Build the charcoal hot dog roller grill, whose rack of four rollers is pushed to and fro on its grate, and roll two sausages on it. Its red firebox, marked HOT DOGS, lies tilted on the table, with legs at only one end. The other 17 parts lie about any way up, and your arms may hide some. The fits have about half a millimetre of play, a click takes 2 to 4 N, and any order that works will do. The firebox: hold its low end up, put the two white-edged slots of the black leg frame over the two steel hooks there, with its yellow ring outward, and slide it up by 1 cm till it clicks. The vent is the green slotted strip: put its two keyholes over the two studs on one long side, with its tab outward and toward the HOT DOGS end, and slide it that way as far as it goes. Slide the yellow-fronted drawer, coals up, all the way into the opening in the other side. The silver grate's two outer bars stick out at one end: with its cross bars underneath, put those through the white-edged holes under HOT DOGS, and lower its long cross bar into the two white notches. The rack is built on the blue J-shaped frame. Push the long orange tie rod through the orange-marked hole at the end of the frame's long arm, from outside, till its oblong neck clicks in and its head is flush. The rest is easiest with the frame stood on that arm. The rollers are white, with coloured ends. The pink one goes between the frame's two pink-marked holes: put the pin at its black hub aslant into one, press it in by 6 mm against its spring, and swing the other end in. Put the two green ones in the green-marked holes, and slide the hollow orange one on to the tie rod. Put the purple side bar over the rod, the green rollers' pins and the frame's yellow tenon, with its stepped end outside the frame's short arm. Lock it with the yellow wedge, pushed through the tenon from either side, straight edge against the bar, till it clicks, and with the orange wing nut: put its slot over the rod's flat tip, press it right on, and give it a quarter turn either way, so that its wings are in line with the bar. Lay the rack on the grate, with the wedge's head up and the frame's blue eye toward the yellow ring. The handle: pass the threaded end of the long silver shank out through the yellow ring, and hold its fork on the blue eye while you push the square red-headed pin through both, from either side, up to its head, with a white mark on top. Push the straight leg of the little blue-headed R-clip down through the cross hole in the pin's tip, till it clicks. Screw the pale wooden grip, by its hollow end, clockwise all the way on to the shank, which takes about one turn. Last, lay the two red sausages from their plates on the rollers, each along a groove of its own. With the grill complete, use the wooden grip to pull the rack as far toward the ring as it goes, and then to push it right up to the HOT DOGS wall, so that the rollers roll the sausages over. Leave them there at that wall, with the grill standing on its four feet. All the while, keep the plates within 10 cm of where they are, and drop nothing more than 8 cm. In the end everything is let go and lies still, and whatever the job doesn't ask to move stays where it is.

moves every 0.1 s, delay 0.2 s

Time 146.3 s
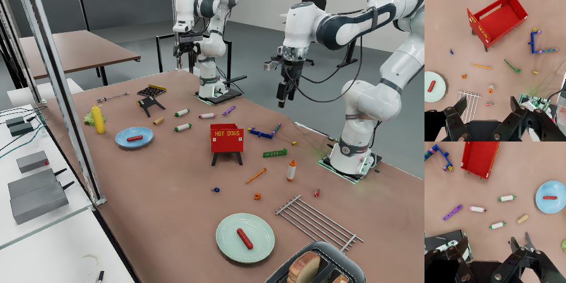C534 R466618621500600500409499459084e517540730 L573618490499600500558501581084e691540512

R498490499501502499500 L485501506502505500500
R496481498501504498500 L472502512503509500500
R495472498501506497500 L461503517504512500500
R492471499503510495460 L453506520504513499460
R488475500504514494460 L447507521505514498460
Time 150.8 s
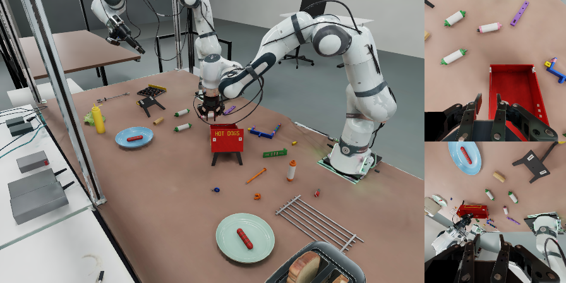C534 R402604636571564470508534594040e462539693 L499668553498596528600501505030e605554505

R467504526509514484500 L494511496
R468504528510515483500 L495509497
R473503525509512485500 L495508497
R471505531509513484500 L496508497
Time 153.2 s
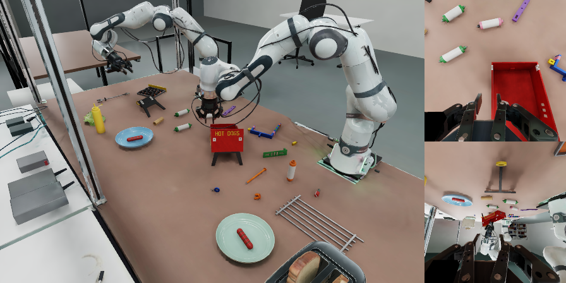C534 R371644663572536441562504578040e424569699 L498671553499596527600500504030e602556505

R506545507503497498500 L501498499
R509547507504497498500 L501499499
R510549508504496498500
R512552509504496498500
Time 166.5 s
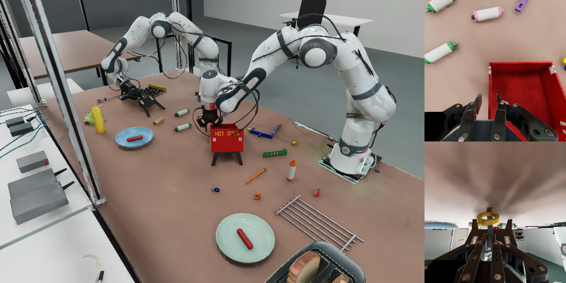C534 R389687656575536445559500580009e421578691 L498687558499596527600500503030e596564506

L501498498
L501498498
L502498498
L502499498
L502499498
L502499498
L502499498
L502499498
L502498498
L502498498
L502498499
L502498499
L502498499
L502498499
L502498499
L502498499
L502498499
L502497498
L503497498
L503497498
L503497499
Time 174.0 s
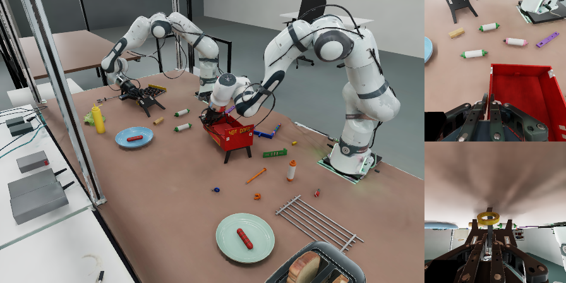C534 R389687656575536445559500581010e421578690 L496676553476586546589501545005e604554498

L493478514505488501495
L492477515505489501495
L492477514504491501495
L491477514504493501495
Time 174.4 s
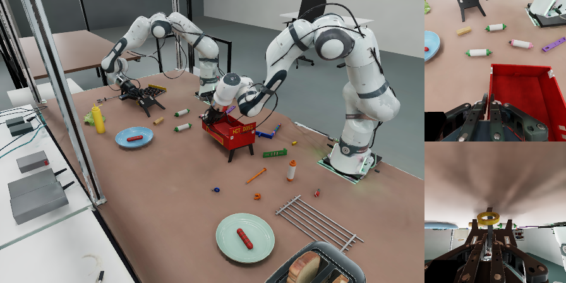C534 R389687656575536445559500581010e421578690 L497676553472585544585501553005e605553499

L491477513504494502495
L490477512504495502495
L490477512504495502495
L490477513504496502495
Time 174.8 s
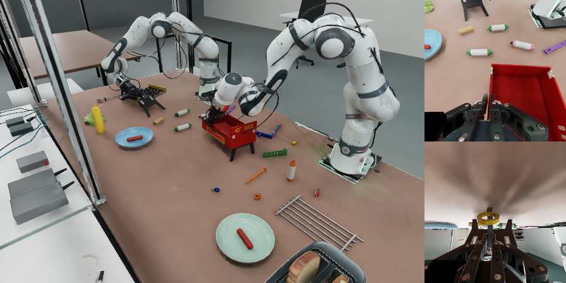C534 R389687656575536445559500581010e421578690 L497676554471585543583500556005e605553499

L490478513504496502495
L490478513504496502495
L490478513504496502495
L490478513504496501495
L490478513504496501495
L490479512504497502495
L490481510503497502495
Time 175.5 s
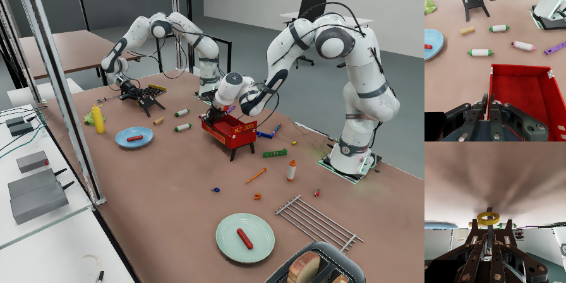C534 R389687656575536445559500581010e421578690 L497675554470585543582500557006e606553499

L490482509503498502495
L490482508503498502495
L491482508503498502495
L491482508503498502495
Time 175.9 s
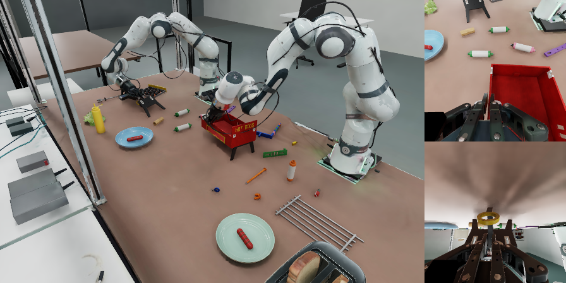C534 R389687656575536445559500581010e421578690 L497675555470585543582500558006e606553500

L491482508503498502495
L491483508503498502495
L491483508503498502495
L492484508
L492486507
L492487506
L493488505
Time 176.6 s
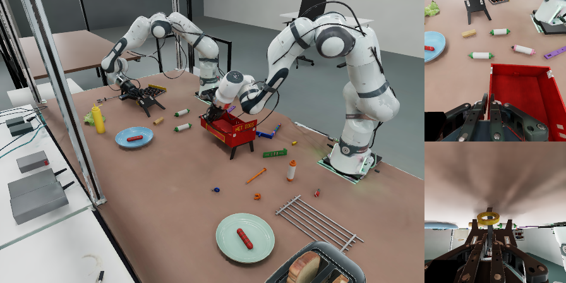C534 R389687656575536445559500581010e421578690 L497673555468584544581500559006e606552500

L493490504
L493491504
L494492504
L494492504
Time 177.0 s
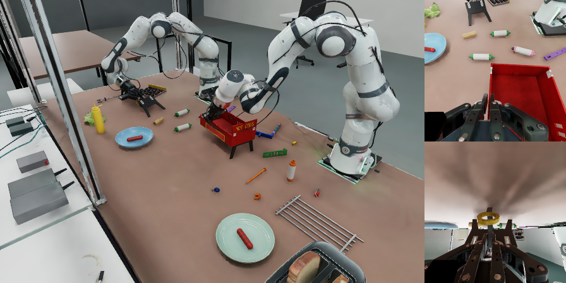C534 R389687656575536445559500581010e421578690 L496672556468584544581500559006e607552500

L494492504
L494492504
L494492504
L494492504
L494494503
L496496502
L497498501
L498499501
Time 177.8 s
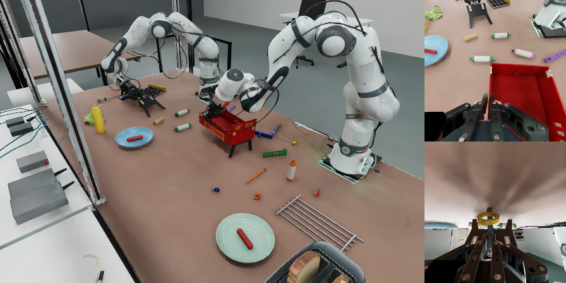C534 R389687656575536445559500581010e421578690 L495671557467583544580500559006e607552500

L498499501
L498500501
hold
hold
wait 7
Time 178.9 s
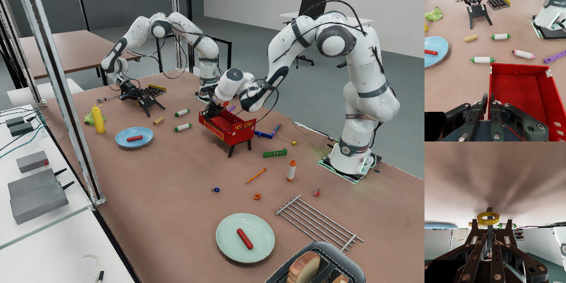C534 R389687656575536445559500581010e421578690 L495670557467583545580500559006e607552500

L499502499
L499502498
L498502496
L498502495501500501494
L498502495
L497502494502501502494
L497502495502501502494
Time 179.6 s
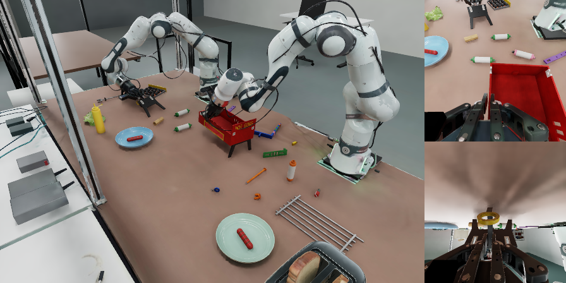C534 R389687656575536445559500581010e421578690 L495670556467583545580499560006e607552500

L497502495502502503494
L497503495502502503494
L498503495502502503494
L498504495501502503494
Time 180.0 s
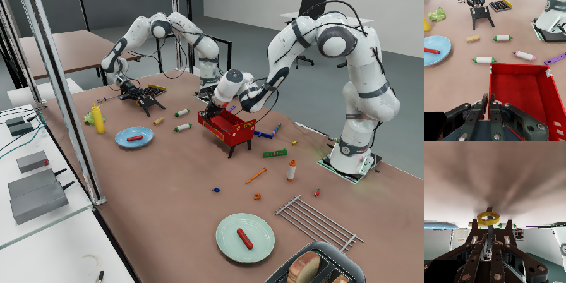C534 R389687656575536445559500581010e421578690 L494669555466582546579498561006e607552499

L498504496500502503494
L498504497500502503494
L498504498500502503495
L498504498500502503495
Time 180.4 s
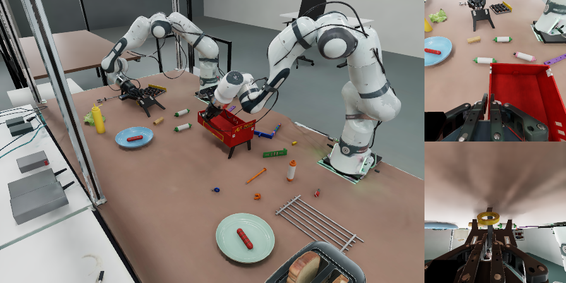C534 R389687656575536445559500581010e421578690 L494669554466581548579497561006e607552497

L498504498499502503495
L499504498499502503495
L499504499499502503495
L499504499499502503495
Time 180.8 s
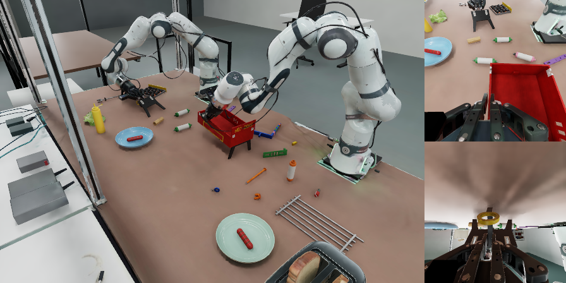C534 R389687656575536445559500581010e421578690 L494669554466580549580497560006e606552496

L498504498499502503495
L498504498499502503495
L498504497
L498504497
L498504498
L499504498
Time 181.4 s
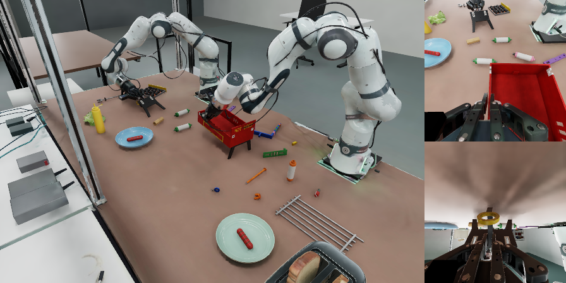C534 R389687656575536445559500581010e421578690 L494669554466580549580498560005e606552496

R499488499 L499504498
R499475499 L498504498
R498458499 L498504498
R498443499 L498504498
R498430500 L498504498
R499422500 L498504498
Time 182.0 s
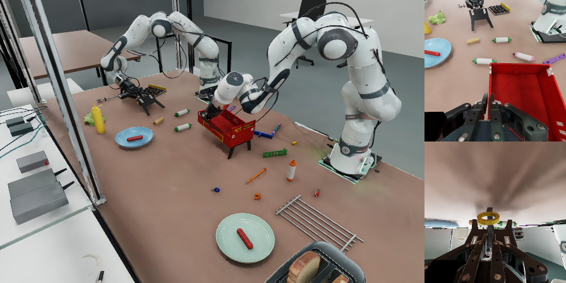C534 R389683655575536445559500581010e422575691 L494669554466580549580498559005e606552496

R504420500 L499504498
R508421500 L500503498
R516434492505500500491 L501502499
R523447484508499500491
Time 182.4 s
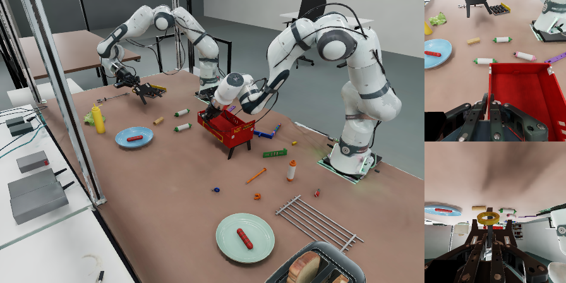C534 R386662654576537446558500581010e428566692 L493670554465580549581500559005e606553496

R531467473513498500491
R537483463516497501491
R535495464515497501491
R536501464516498503491
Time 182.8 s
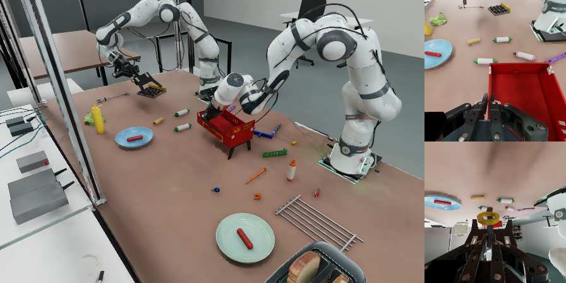C534 R390646650576541450557493582010e436557691 L493670553465580549581500559005e606553495

R536503466516498504491
R535503468516499505491
R538502468516499506491
R540501468517500507491
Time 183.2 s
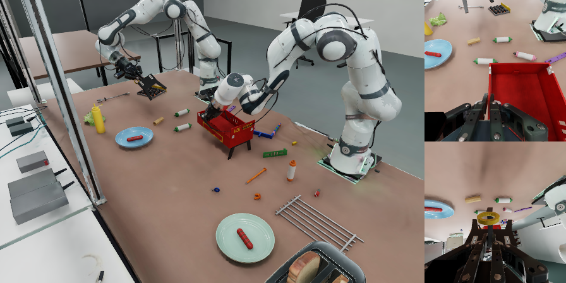C534 R398647639578550462554480582010e443551686 L493670554465580549581500559005e605553495

R540500470516500507491
R542500471515500508491
R544500472515500509491
R544501474515501510491
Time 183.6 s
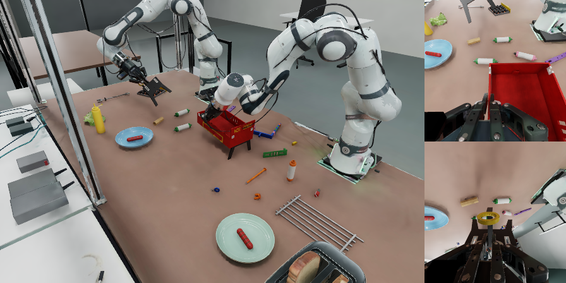C534 R407648628575560473553468579010e451546682 L493670553464580549581500559005e605553495

R545501475514501512491
R546500476513501513491
R547500478512501513491
R548499480511502514491
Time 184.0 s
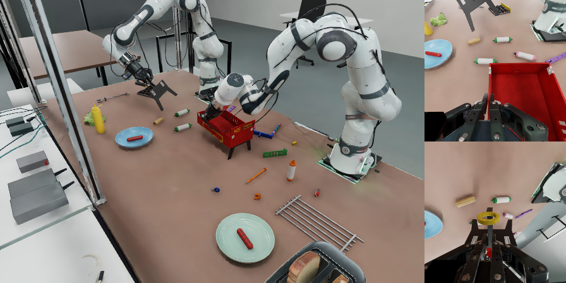C534 R418650619569570484556461573010e461542681 L493670553464580549581500559005e605553495

R549499482510502514491
R549499483509502515491
R536498491506502511491
R536498492504503512491
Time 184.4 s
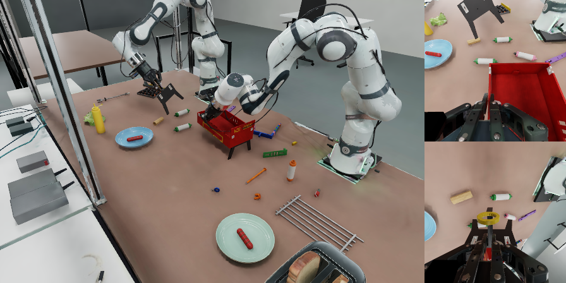C534 R431650610560580494561460568010e470538683 L493670553464580549581500559005e605553495

R536498492504503513491
R541499490504503515491
R535498493503502512491
R538496494501503512491
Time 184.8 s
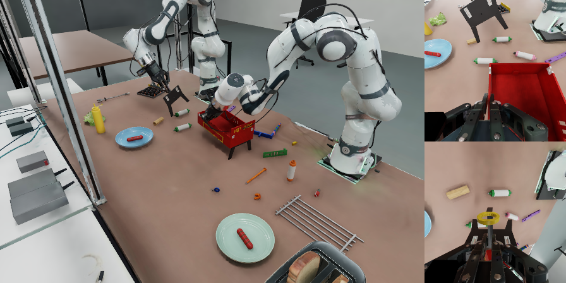C534 R441651605550587498566463565010e478535686 L493671554465580549581500559005e605553495

R539495495500503513491
R542496494499504515491
R534496497499503512491
R537495498498503512491
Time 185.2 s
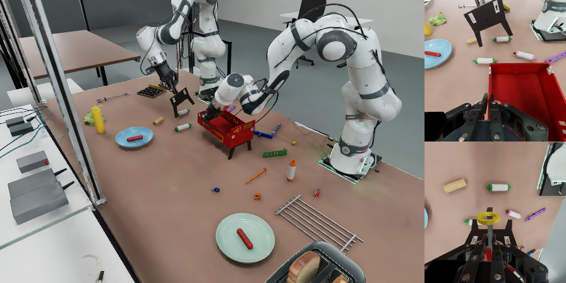C534 R452650601539592500571469563010e485533690 L493671553465580549581500559005e605553495

R537494499496503512491
R541494497495504514491
R546492498494504514491
R549491500493504514491
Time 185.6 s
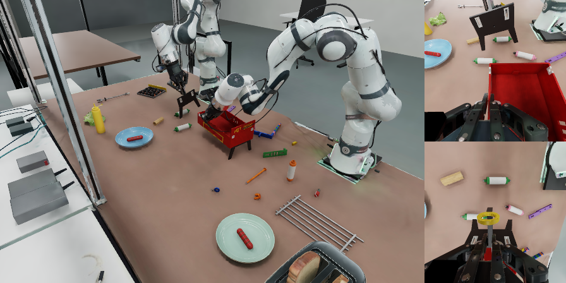C534 R463650597529596498576478562010e492532695 L493671553465580549581500559005e605553495

R542491502492504512491
R536496504492503511491
R532502505491503509491
R524517505492503507491
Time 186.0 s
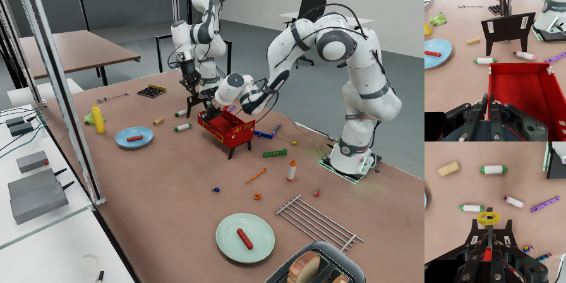C534 R478648594517598492579491561010e499532702 L493671553465580549581500559005e605553495

R519530504494503505491
R511526505496503502491
R507527503497502500491
R505527499498502499491
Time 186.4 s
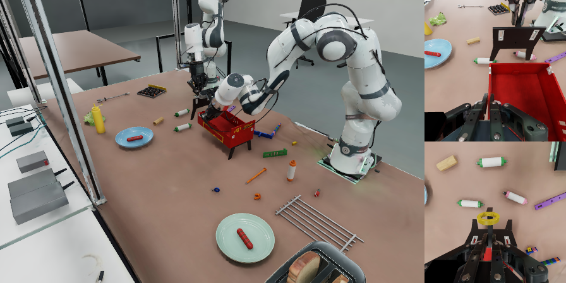C534 R485653594509599486580501560010e503532706 L493671553465580549581500559005e605553495

R506528495498502498491
R507524495499502498491
R508521493499502497491
R509517492499502498491
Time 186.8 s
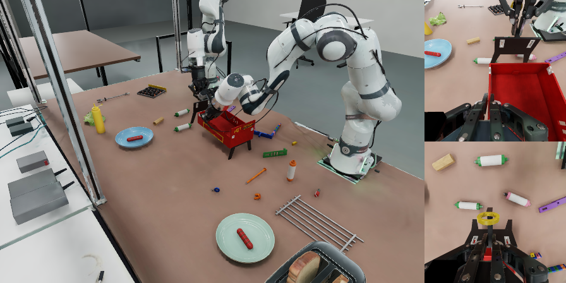C534 R485659595507599485580503560010e502532704 L493671553465580549581500559005e605553495

R509515491499502498491
R509513491499502498491
R507510492499502498491
R506508491
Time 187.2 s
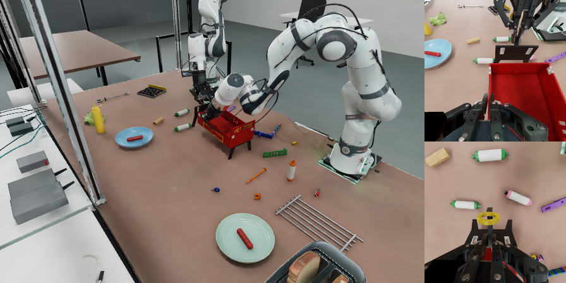C534 R487664594508599485580503560010e500532699 L493671553465580549581500559005e605553495

R506507490
R507507489
R507507489
R505506491
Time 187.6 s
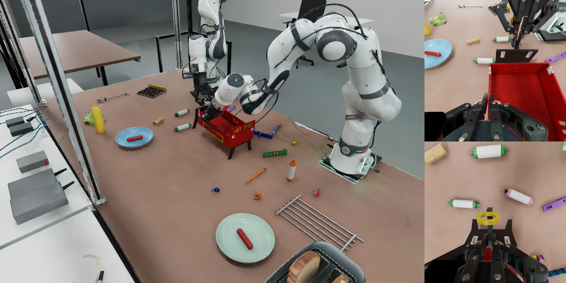C534 R488666593508598484580503560010e499532697 L493671553465580549581500559005e605553495

R504504492
R502503493
R502502494
R502502494
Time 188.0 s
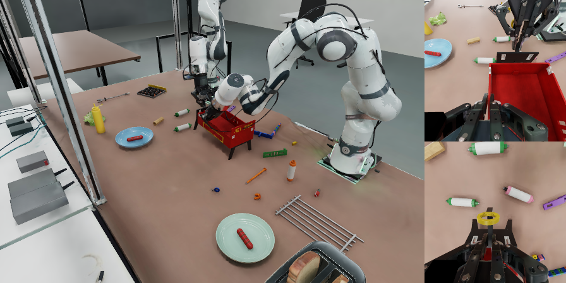C534 R489667592509598484580503560010e499532696 L493671553465580549581500559005e606553495

R502502494
R502502494
R502502494
R502502495
R502503495
R501502497
R501502498
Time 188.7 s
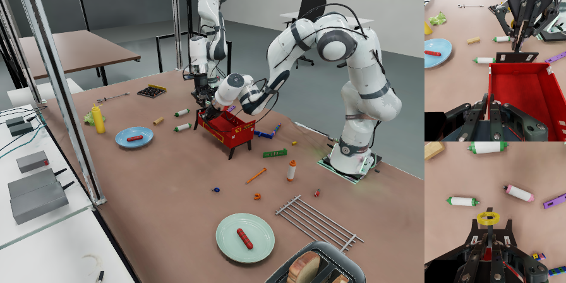C534 R489667591509598484581503559010e498532695 L493671553465580549581500559005e606553495

R500501498
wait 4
R501502497
R502503495
R503503493500500499491
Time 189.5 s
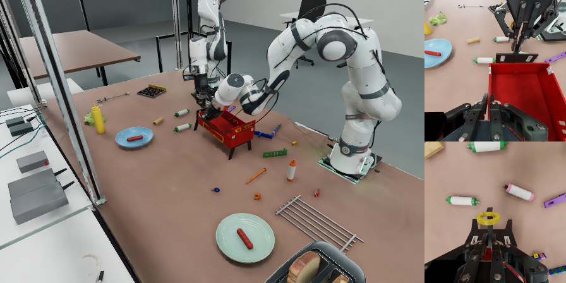C534 R489667591509598484581502559010e498532694 L493671553465580549581500559005e606553495

R503504492
R503504492500499498491
R503504492
R502503494
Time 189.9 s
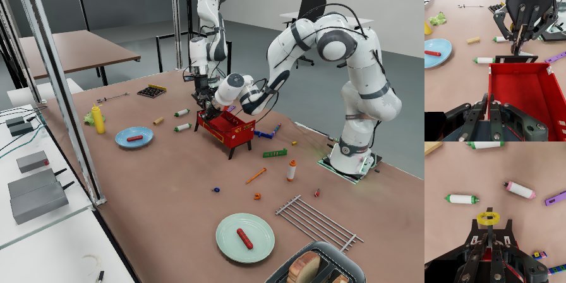C534 R490668589510598484581502559010e497532692 L493671553465580549581500559005e606553495

R501502496
R501501498
hold
hold
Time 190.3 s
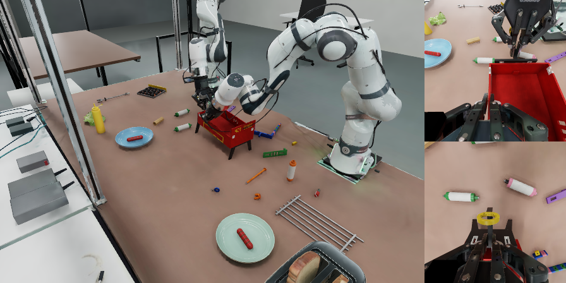C534 R491669587511598484581501559010e496533690 L494671553465580549581500559005e606553495

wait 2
R500499501
R501499502
R501499502
R500499502
R500499502
R500499502
R500499502
R500499502
R500499502
R500499502
R500499502
R500499502
R500499502
R500499502
R500499502
